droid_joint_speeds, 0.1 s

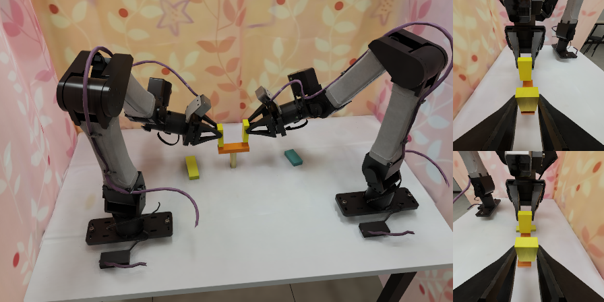R joints 31 90 32 25 -53 -28, 226 -17 134, 1 95 -32, 100 -1 1, 28. L joints -19 83 30 4 64 45, 221 77 132, -1 -94 -33, -100 1 0, 28. Camera -571 159 731, 76 -11 -64, -14 -99 0

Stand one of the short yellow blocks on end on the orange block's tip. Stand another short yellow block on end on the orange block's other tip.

[0.01, 0.05, -0.04, 0.10, 0.01, 0.01, 0.88, 0.00, 0.04, -0.03, 0.07, 0.00, 0.00, 0.87]
